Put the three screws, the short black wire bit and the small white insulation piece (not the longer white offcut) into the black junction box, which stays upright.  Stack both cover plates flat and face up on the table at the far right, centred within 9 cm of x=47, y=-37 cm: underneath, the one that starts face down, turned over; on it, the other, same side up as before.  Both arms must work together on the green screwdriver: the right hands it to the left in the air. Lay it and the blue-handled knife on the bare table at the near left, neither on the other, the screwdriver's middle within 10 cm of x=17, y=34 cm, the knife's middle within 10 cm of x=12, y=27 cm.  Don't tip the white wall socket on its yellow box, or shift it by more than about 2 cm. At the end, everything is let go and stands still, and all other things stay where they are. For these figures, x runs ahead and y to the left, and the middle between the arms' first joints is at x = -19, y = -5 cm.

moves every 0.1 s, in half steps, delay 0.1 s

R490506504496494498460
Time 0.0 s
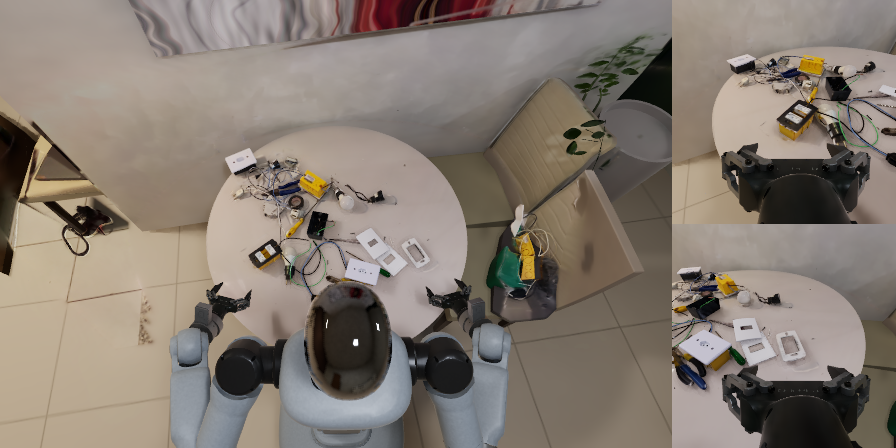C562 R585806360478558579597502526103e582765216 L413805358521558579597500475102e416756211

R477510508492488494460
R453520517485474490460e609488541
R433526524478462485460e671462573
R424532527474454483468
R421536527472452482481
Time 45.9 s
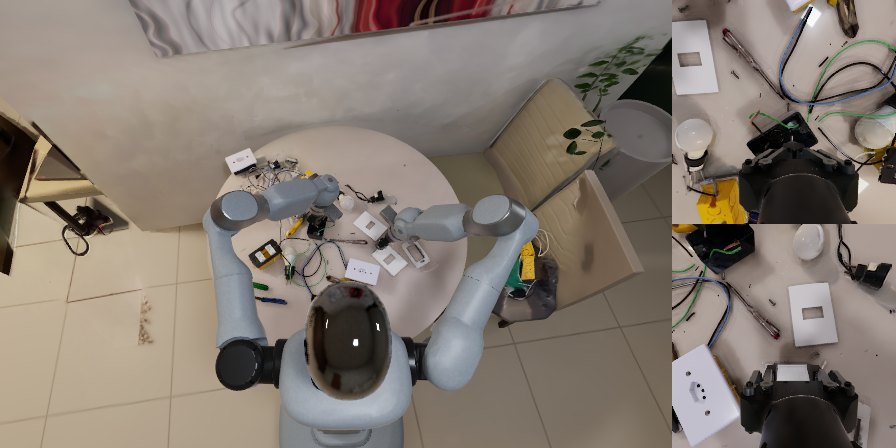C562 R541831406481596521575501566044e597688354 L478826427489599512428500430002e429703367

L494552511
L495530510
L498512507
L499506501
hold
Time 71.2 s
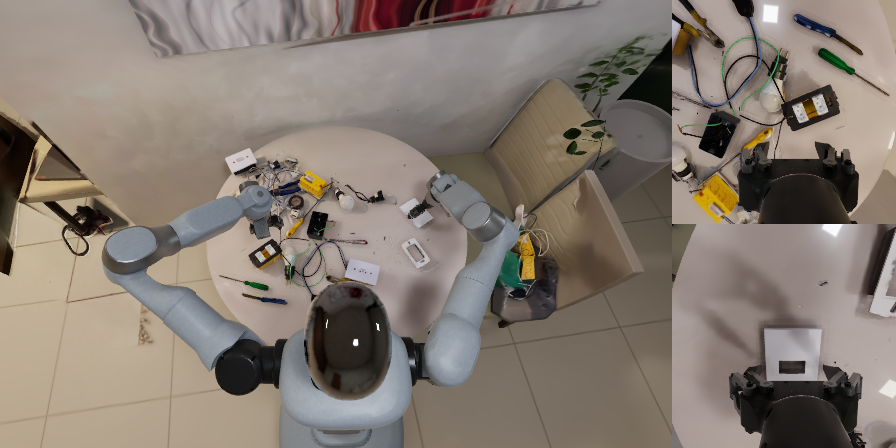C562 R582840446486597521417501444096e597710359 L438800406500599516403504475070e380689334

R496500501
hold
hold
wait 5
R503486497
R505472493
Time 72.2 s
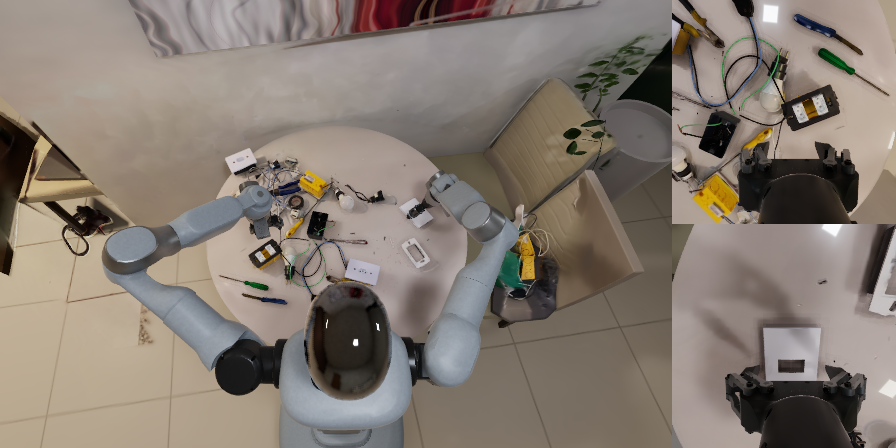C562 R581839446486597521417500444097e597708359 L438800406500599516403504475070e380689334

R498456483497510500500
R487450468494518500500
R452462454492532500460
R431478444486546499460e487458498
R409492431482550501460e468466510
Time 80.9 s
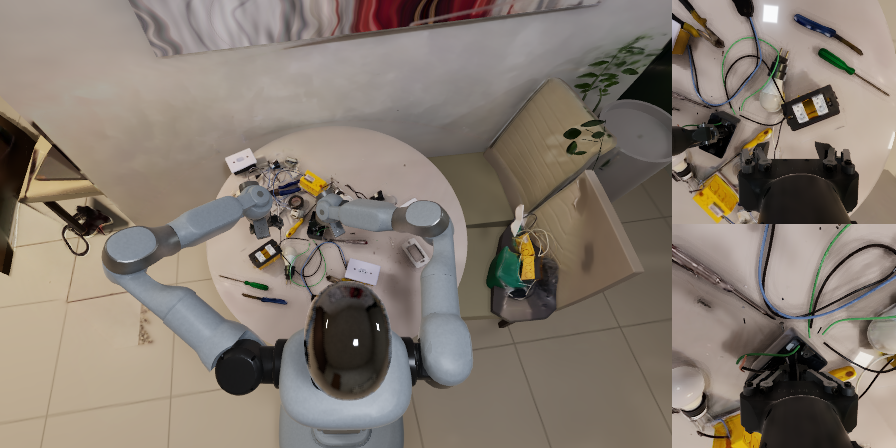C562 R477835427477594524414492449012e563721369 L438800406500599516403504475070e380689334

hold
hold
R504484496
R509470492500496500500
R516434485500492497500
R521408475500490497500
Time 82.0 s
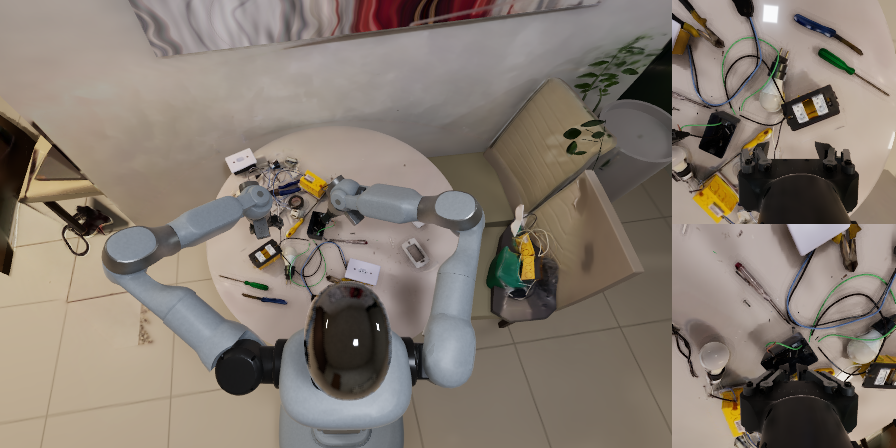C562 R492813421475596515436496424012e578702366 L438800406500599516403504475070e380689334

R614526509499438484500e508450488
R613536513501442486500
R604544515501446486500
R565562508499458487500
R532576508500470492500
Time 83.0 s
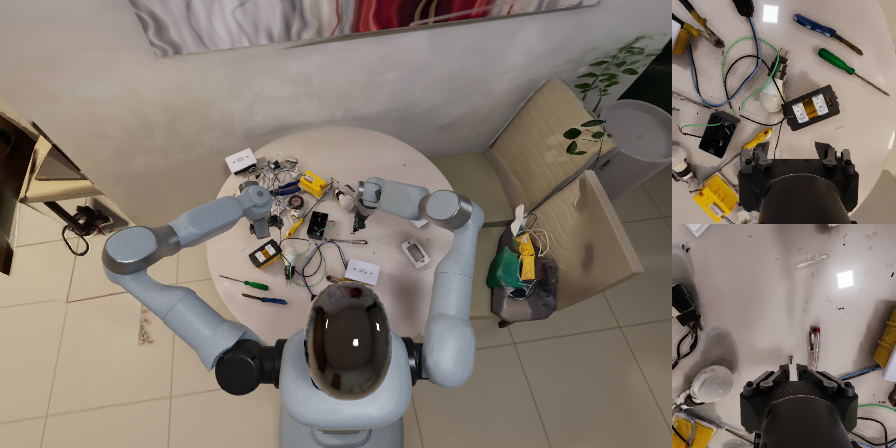C562 R516833423484599502492501400012e574703367 L438800406500599516403504475070e380689334

hold
hold
hold
R499504501
R499510501
R499510501
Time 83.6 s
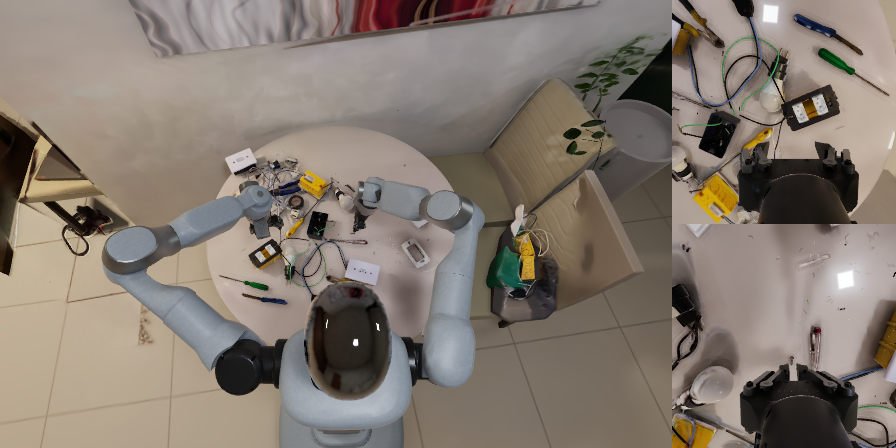C562 R516834423483599502491500400012e575705367 L438800406500599516403504475070e380689334

R497510500500502500500
R496510501e511520500
R494510500e513520499
R494510500
R499510501
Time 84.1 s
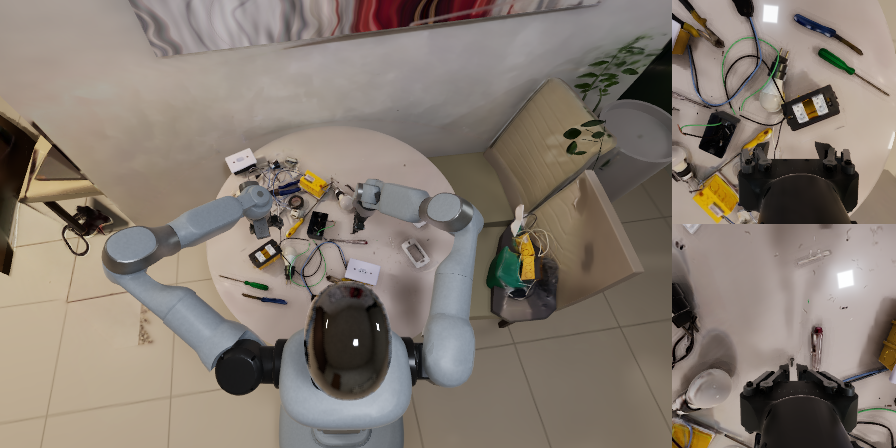C562 R515837423483599502490500400012e576708367 L438800406500599516403504475070e380689334

R499508501
R496510501
R496512501
R497510500e507516499
R499506501e510514499
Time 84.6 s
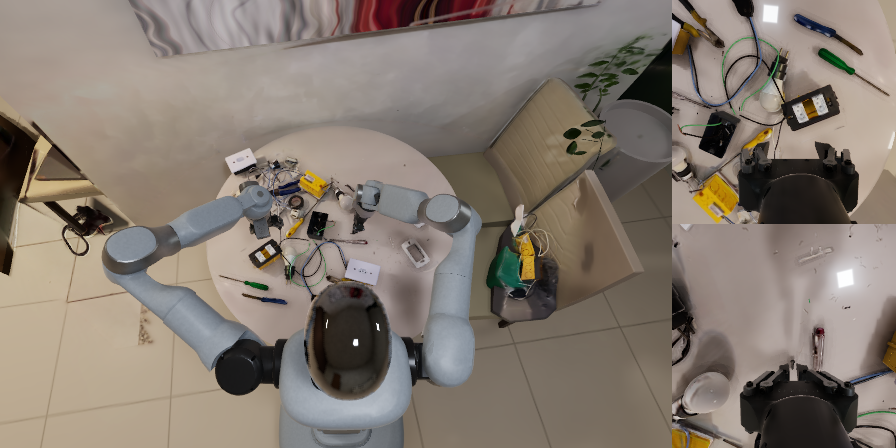C562 R515839423484599502491501400012e576710367 L438800406500599516403504475070e380689334

R497504500
R499504501
R500506500
R499506501
R499506501
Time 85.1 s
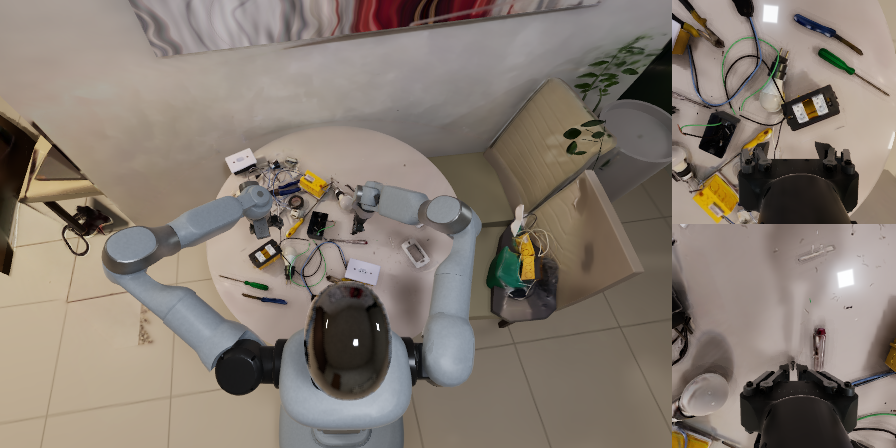C562 R515840423483599502490500400012e576712367 L438800406500599516403504475070e380689334

R499504501
R500500500
hold
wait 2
R500500500500500500488
R500500500500500500488
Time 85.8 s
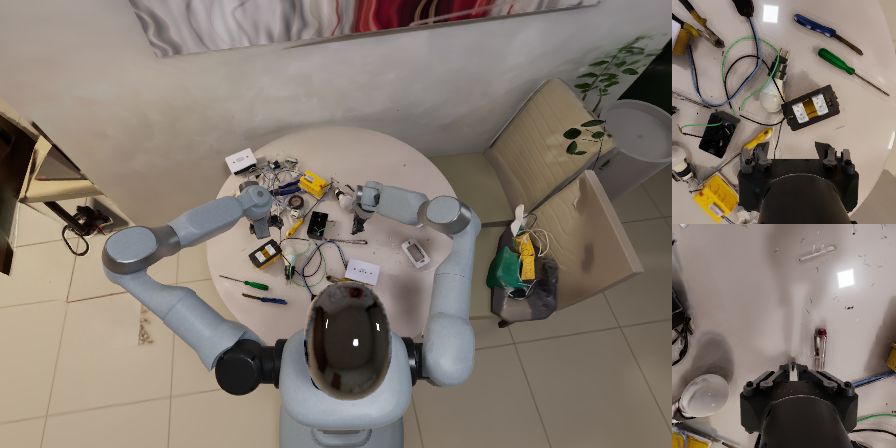C562 R515841423483599502490500400006e576712367 L438800406500599516403504475070e380689334

R500500500500500500494
R500500500500500500495
R500500500500500500495
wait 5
R503484500
R506468500
R510434502501502501495
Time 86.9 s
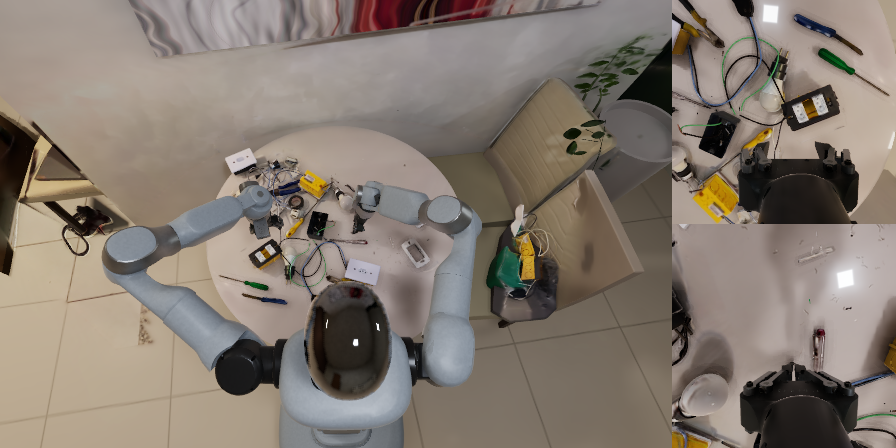C562 R516838423484599502490500400006e578709367 L438800406500599516403504475070e380689334

R510408499500504503495
R486404499501506507495
R463414499503506509495
R427438492501508510495
R400454495502510511495
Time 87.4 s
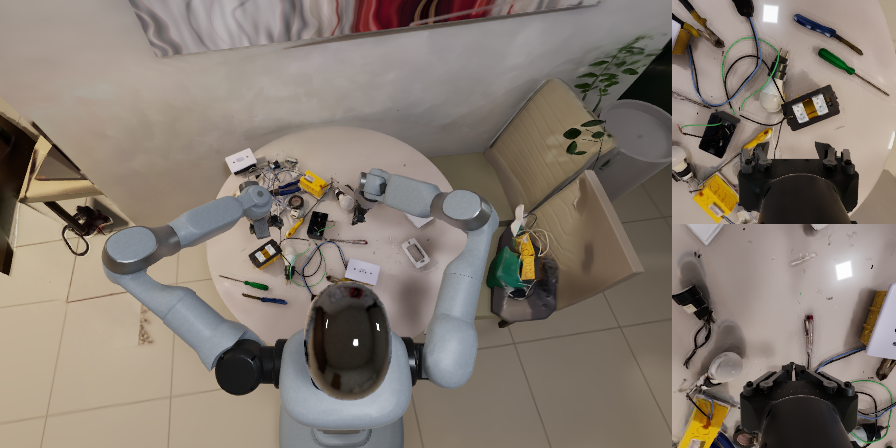C562 R510817423478598504483501401006e581700364 L438800406500599516403504475070e380689334

R384466490502510514495
R384472490502510514495
R401504493501508510495e450510514
R414530495500506508495e441520516
R445570505
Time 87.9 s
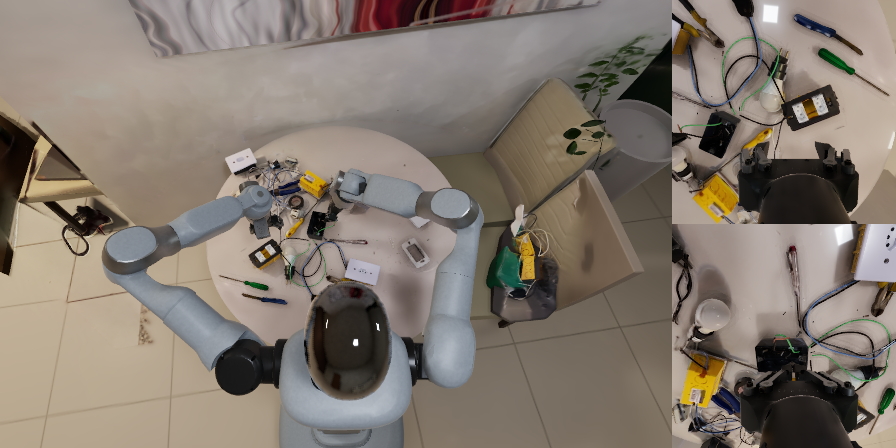C562 R484814422469595508475500403006e573704367 L438800406500599516403504475070e380689334

R459592508501504501495
R471590507
R474574505
R486546508
R493526504
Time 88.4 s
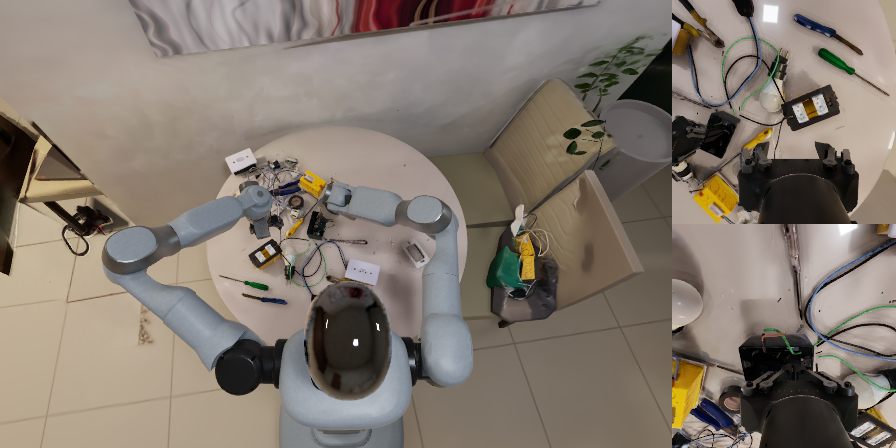C562 R476833423468594509474500404006e563715369 L438800406500599516403504475070e380689334

R497510506
R499504501
hold
hold
R500502500500500500514
R500502500500500500508
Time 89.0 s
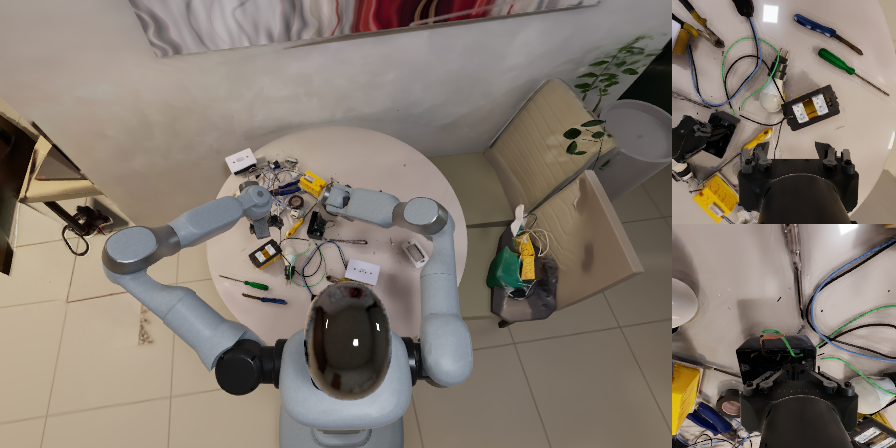C562 R475834424468594509473500404007e562717370 L438800406500599516403504475070e380689334

R500502500500500500505
hold
hold
hold
R504484499499502501500
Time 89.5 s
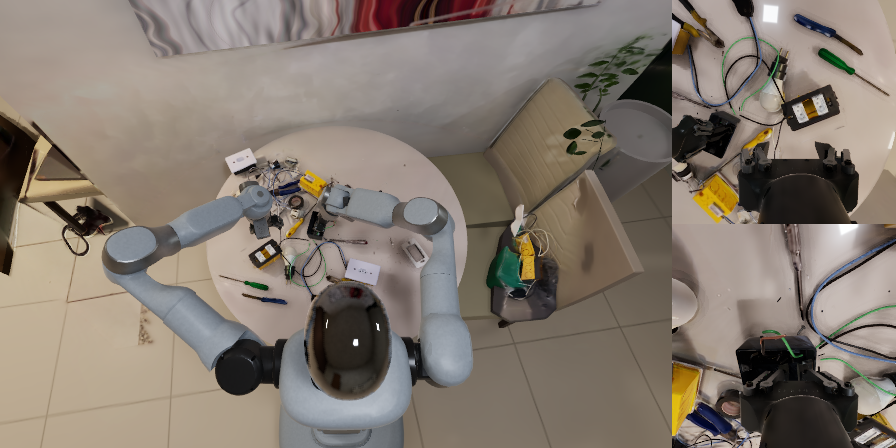C562 R475834424468594509473501404013e563716369 L438800406500599516403504475070e380689334

R510470499
R523444495501510504500
R532428487500518506500
R541446470498530510500
R544468462497542514500
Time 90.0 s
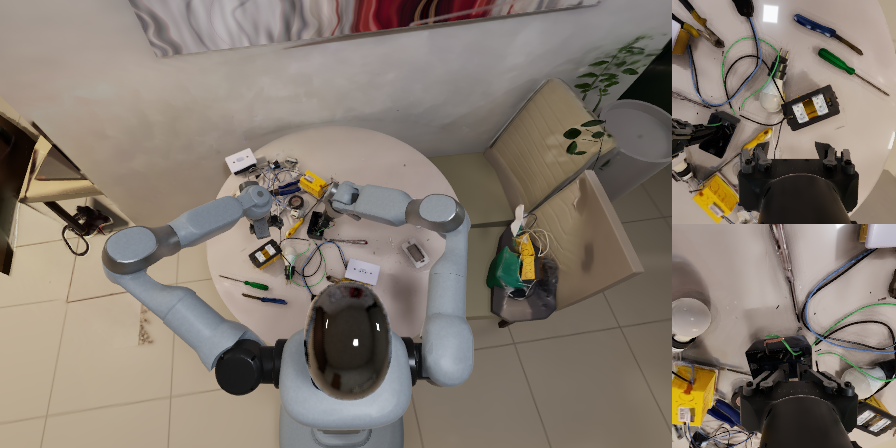C562 R482822423466593516459500409013e574712367 L438800406500599516403504475070e380689334

R549504447494550517500e590506474
R543522446495554518500e577514472
R530544459497540511500
R510556472497526508500
R490546490497512506500
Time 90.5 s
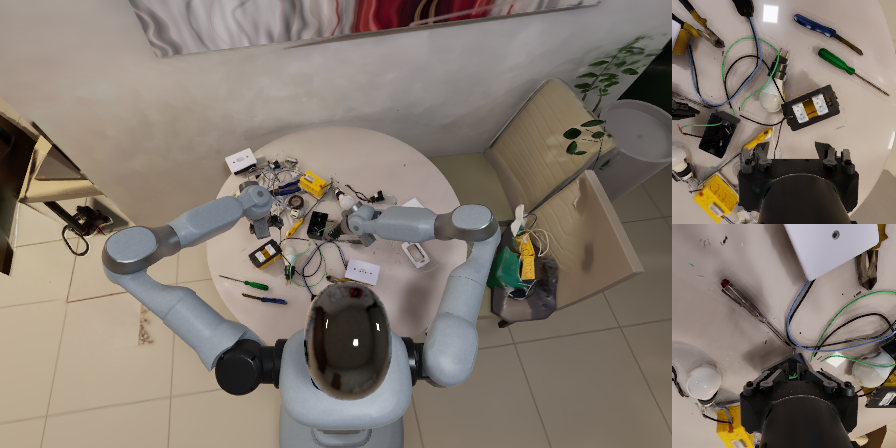C562 R491829415463589528427491433013e590716363 L438800406500599516403504475070e380689334

R487536501
R491516508
R497506503
hold
hold
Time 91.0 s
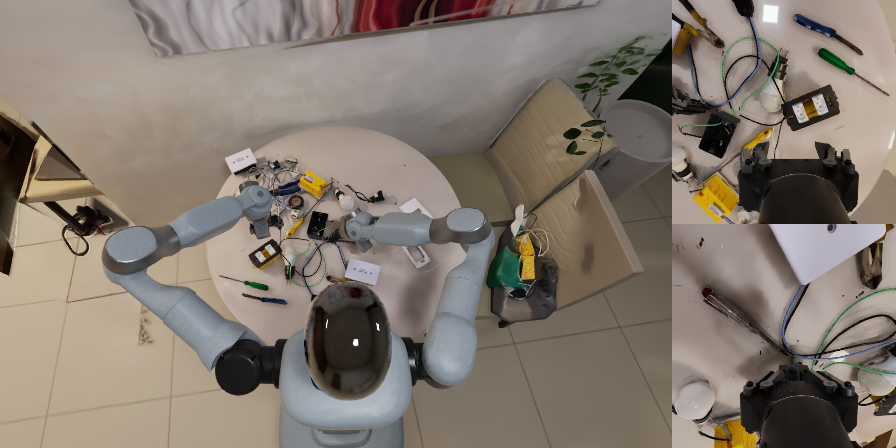C562 R490834415463589527426489434013e589721363 L438800406500599516403504475070e380689334

hold
R497504500
R494508503
R496508501
R497508503
R496510504
R496510504
R494508503
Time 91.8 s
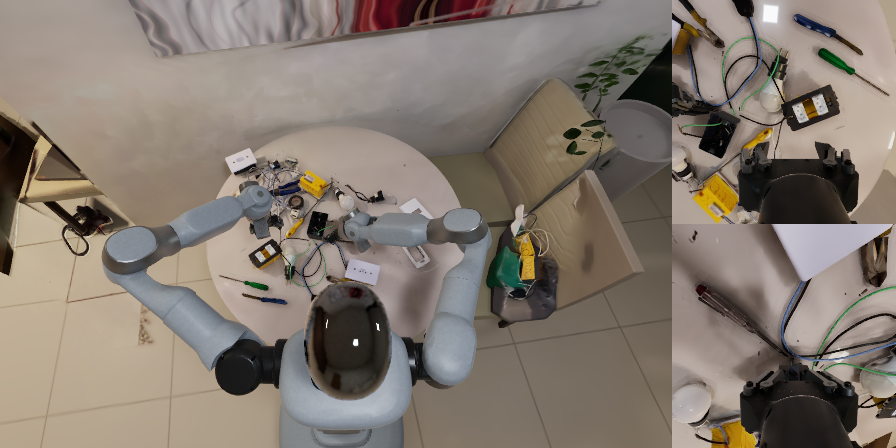C562 R488836416463589527426489434013e587723364 L438800406500599516403504475070e380689334

R496510504
R496508501
R497508503
R496510504
R497510503
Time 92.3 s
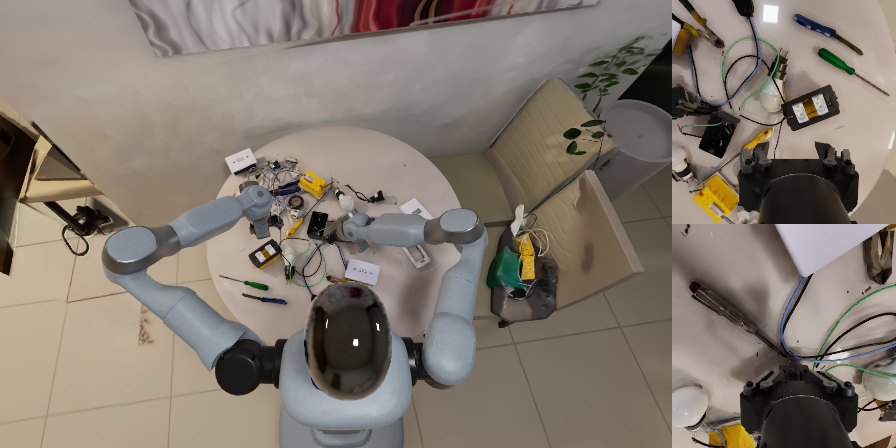C562 R487838417463589527426489434013e585724364 L438800406500599516403504475070e380689334

R499508501
R499504501
R499504501
R499506501
R499506499
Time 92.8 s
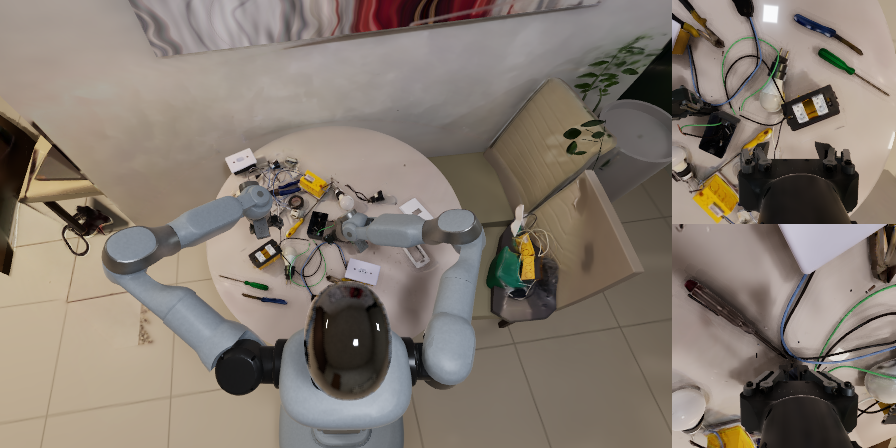C562 R487840417463589527426489434013e585725364 L438800406500599516403504475070e380689334

R499506499
R500504500
R500500500
hold
hold
hold
R501500499
R503498500
R503500500
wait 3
R503502500
hold
R501502499500502497487
R501502499500500497487
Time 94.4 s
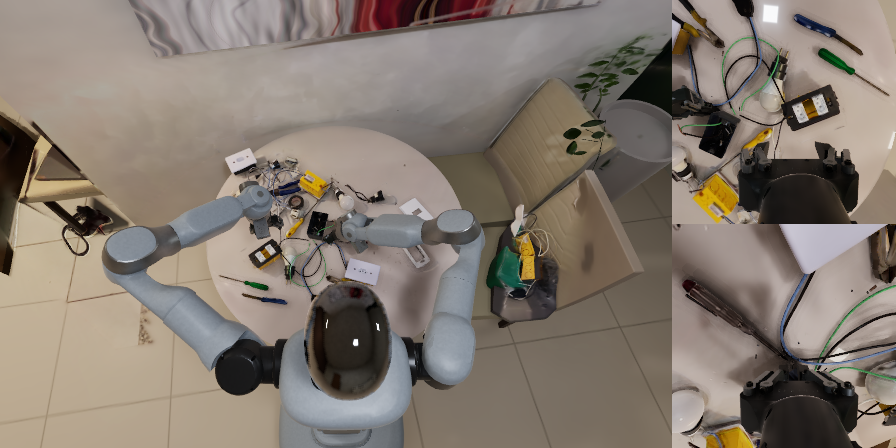C562 R488840417464589528425490434007e584726364 L438800406500599516403504475070e380689334

R494500497500498500493
R497500500500500500495
R500500500500500500495
R500500500500500500495
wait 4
R506486497
R510474493
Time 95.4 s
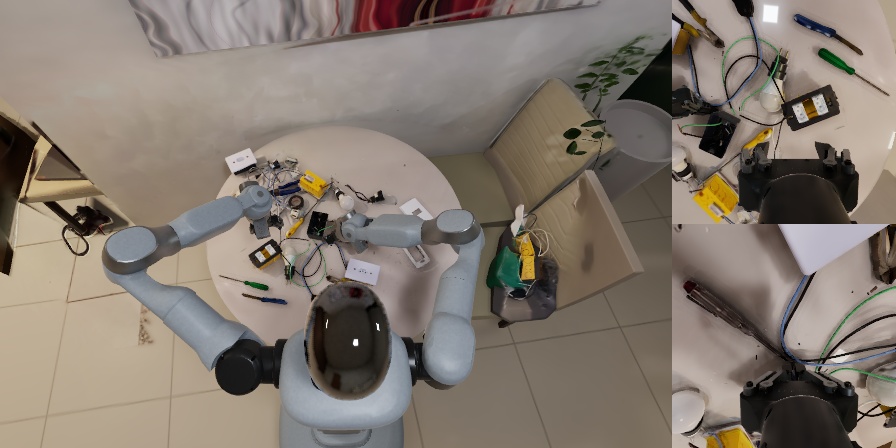C562 R487840416463589527426490434006e585724364 L438800406500599516403504475070e380689334

R512444492506500497495
R510422490510500493495
R485408498515498489495
R467408509520496487495
R450442519519496488495
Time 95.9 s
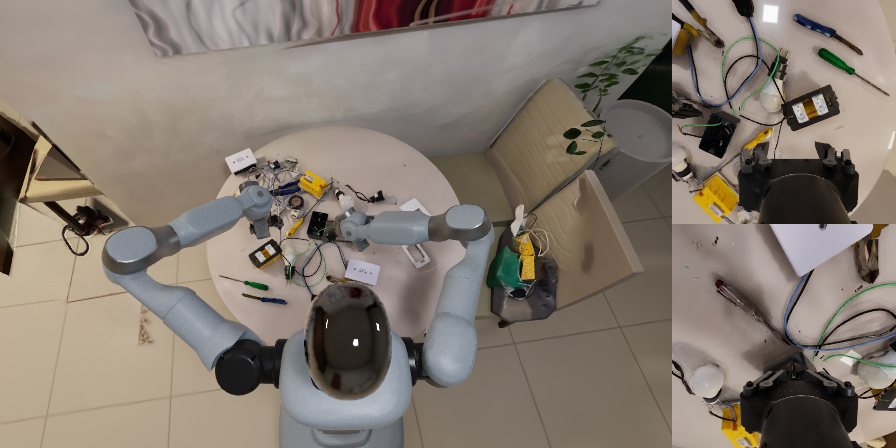C562 R488822417471588537425504434006e585717365 L438800406500599516403504475070e380689334

R451480529515496489495
R462530538510498493495
R471562546506500497495
R483570535
R488554531e473556500
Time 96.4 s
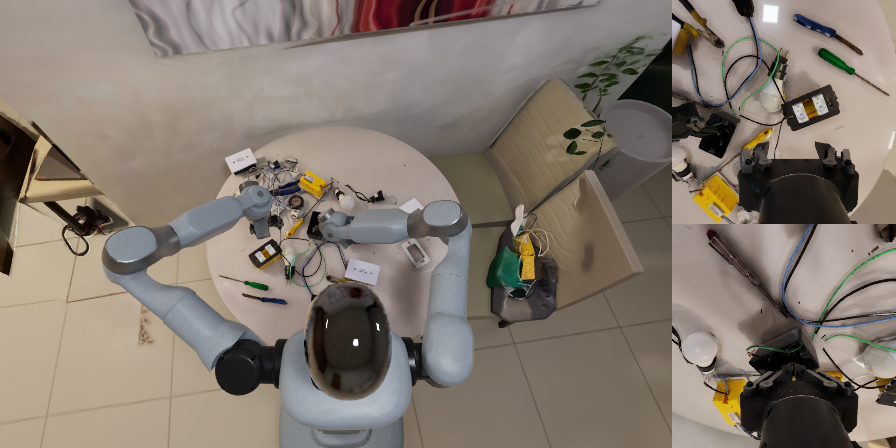C562 R478829425475587543427512432006e573719368 L438800406500599516403504475070e380689334

R492534521e487544498
R494522511
R494506508
R497500506
hold
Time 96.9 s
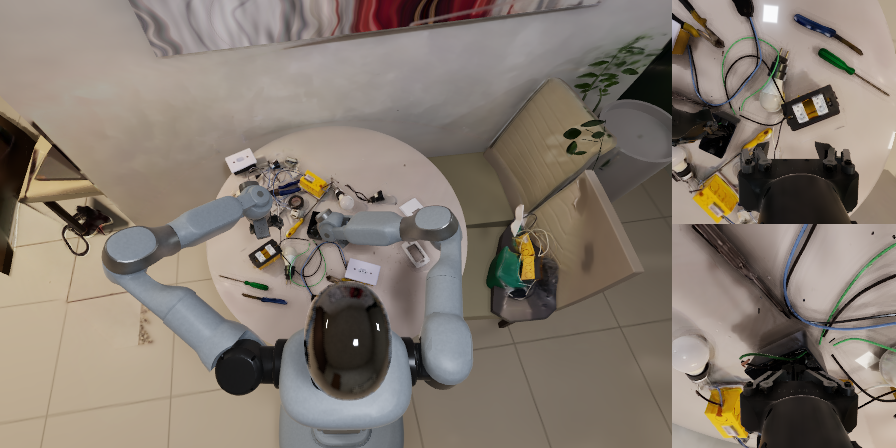C562 R477835428476587543427513433006e570726368 L438800406500599516403504475070e380689334

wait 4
R500500500501500499514
R500500500501500499508
R500500497500500500505
hold
hold
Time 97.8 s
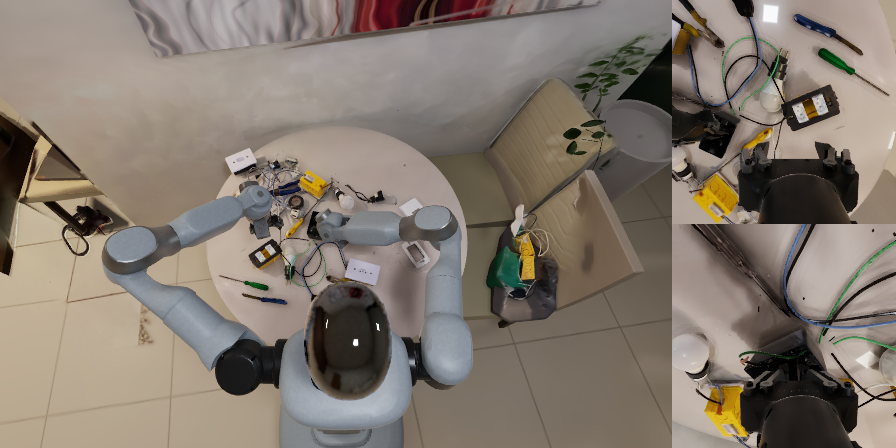C562 R477834428476587543427513433013e570726368 L438800406500599516403504475070e380689334

hold
R506486495
R508474488
R514444476
R520422463
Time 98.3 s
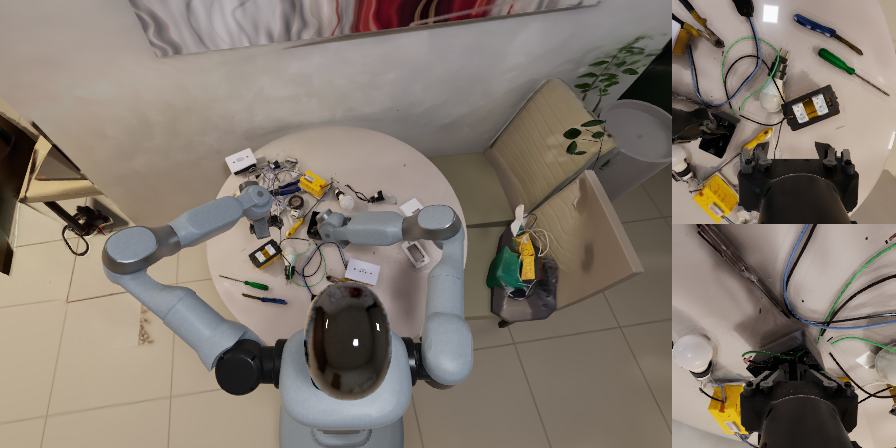C562 R479829425476587543427513433013e574722367 L438800406500599516403504475070e380689334

R537418460
R550426459
R576446467
R592458475
R608472479
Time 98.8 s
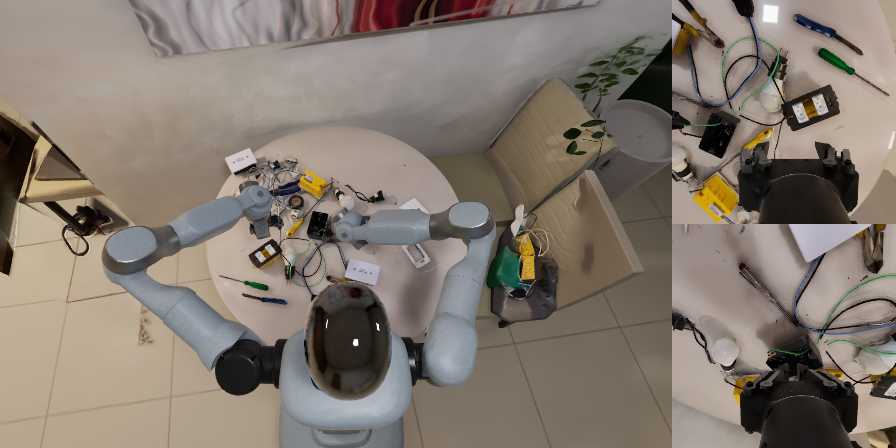C562 R495813417476587544427513433013e592712361 L438800406500599516403504475070e380689334

R611476479
R611478479499500499540
R610476480500500500540
R610474480500500500540e581462425
R611476479499502499528e575462419
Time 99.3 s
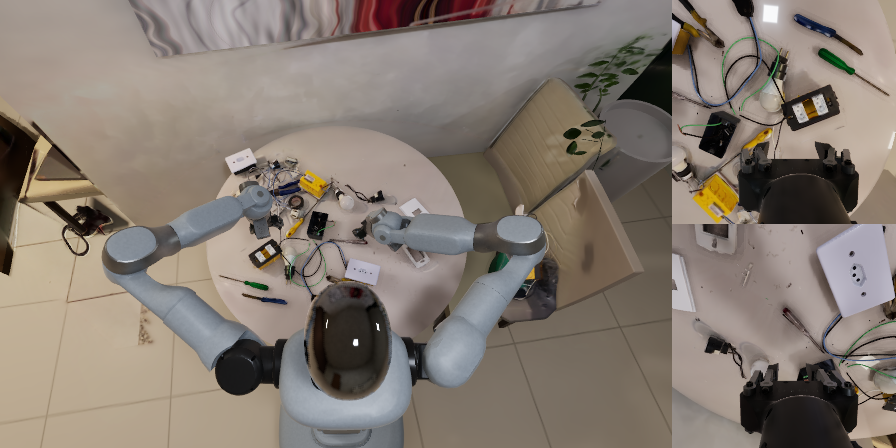C562 R523807412475587543427513433053e615705345 L438800406500599516403504475070e380689334

R605476484501502499517
R598480482500500500508
R571486486
R548488493e518474464
R520494495e503476486
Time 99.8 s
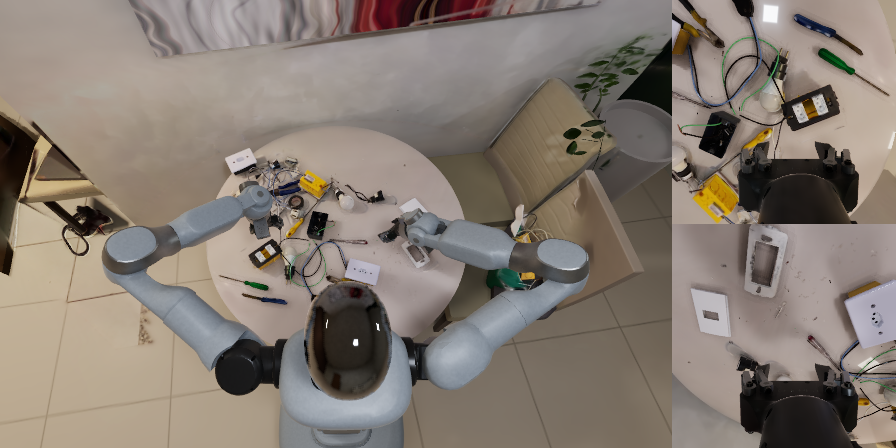C562 R544803408475587543427513433069e628700329 L438800406500599516403504475070e380689334

R508498500
hold
hold
hold
hold
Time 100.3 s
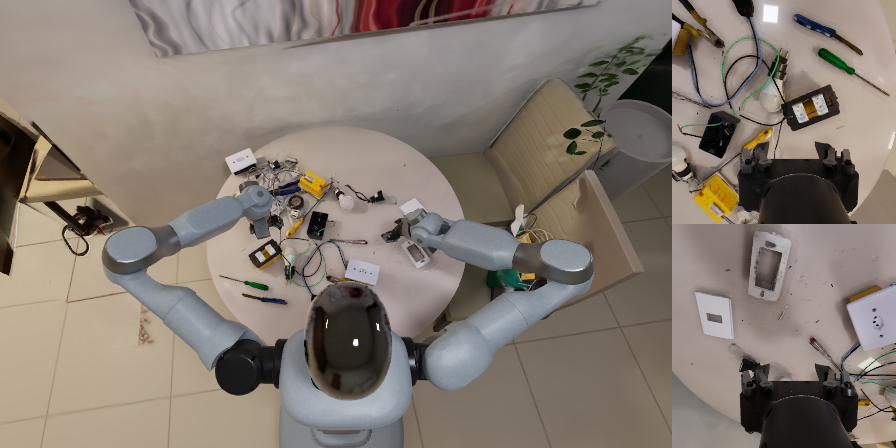C562 R545803408476587543427513433069e628698327 L438800406500599516403504475070e380689334

hold
hold
hold
hold
hold
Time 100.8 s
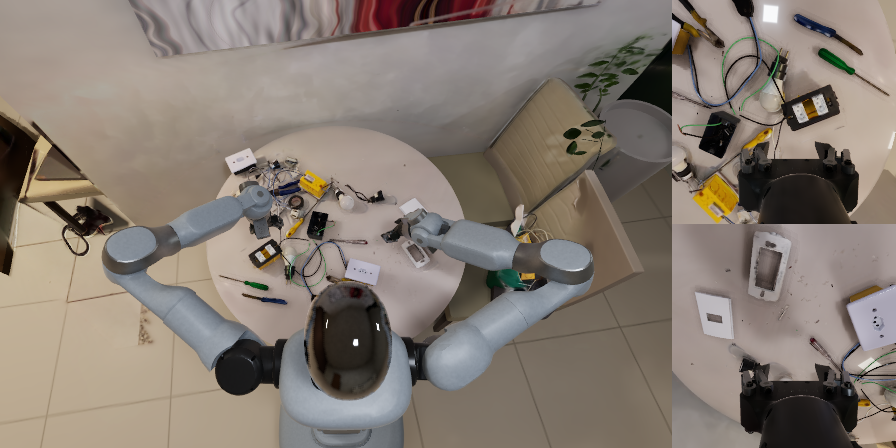C562 R545803408476587543427513433069e628698327 L438800406500599516403504475070e380689334

hold
hold
hold
hold
hold
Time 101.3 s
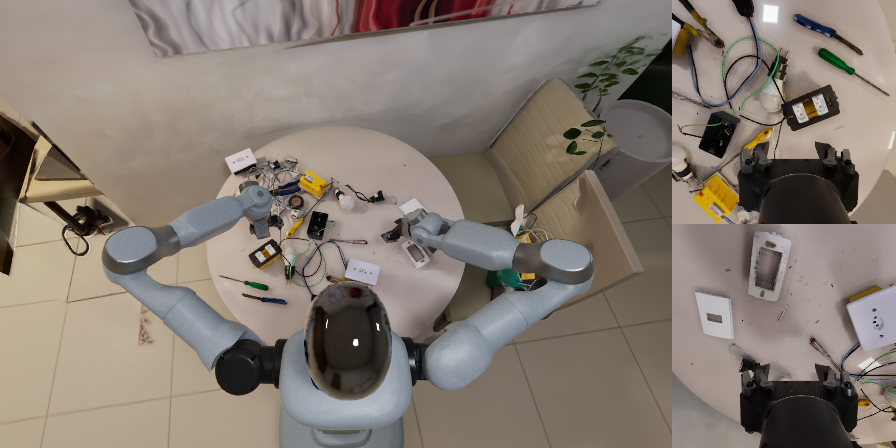C562 R545803408476587543427513433069e628698327 L438800406500599516403504475070e380689334

done
